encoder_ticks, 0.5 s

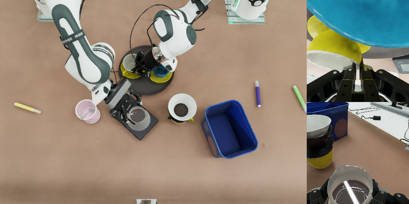R joints 38 42 -1 -96 122 161 -136, 629 -38 106, 44 70 -56, 84 -54 0, 74. L joints -35 39 -23 -108 -86 171 -77, 396 -69 65, 5 -65 -76, 94 28 -18, 8. Camera 880 28 1038, -32 -1 -95, -1 100 0
2481,2521,2035,960,3431,3874,505,74,1652,2492,1784,825,1069,3993,1173,8

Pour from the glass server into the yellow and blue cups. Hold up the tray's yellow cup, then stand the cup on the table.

2451,2374,2055,865,3098,3766,708,34,1666,2321,1828,712,1198,3910,1006,0
